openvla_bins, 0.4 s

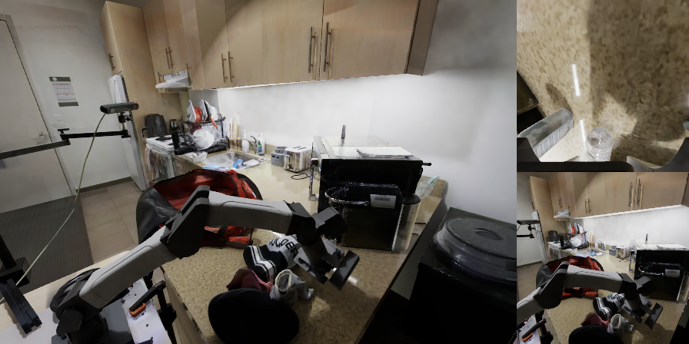R 169 271 659, 40 67 62, -66 68 -31, 54. Camera 689, -4 -94 -35

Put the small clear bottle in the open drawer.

133 138 137 127 126 127 186
